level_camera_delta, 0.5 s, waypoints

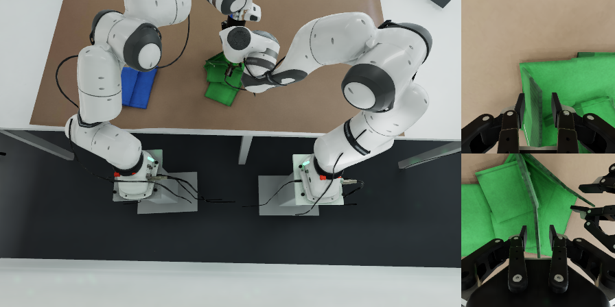R 20 965 668, -5 92 38, 39 -33 86, 36. L 12 990 774, -15 98 -15, 66 -1 -75, 36. Camera 1055, 1 96 27, 100 -1 0

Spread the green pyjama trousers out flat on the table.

R501497497501500500464 L492497497501500501464
